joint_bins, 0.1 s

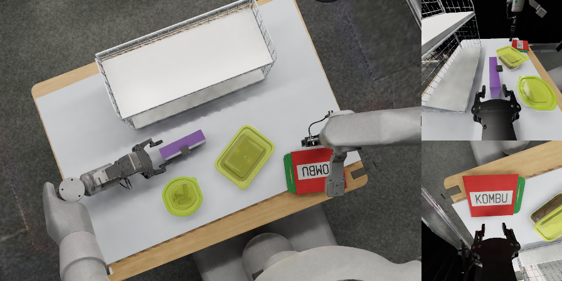R joints 66 50 -118 -103 -36 -5 50, 267 -217 52, -1 1 -100, 26 96 1, 51. L joints -41 33 82 -28 -51 -41 -68, 395 179 77, 5 -89 -46, -100 -5 0, 51. Camera 285 88 1378, 7 -3 -100, -38 -92 0

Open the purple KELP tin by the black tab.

128 128 128 128 128 128 128 180 128 127 128 129 128 128 128 186
